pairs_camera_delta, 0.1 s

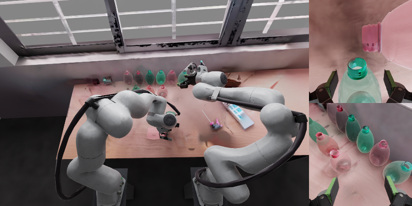R 191 -163 1255, -58 -8 81, 62 -69 38, 88. L 103 160 1287, 6 20 98, -98 -17 10, 87. Camera 1219, -2 -49 -87

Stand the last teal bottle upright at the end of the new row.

R: position x=+0 y=+0 z=+0 rotation rx=+0.0 ry=+0.0 rz=+0.0 grip=-1 | L: position x=+3 y=+0 z=+1 rotation rx=-0.1 ry=+0.5 rz=-0.2 grip=-40
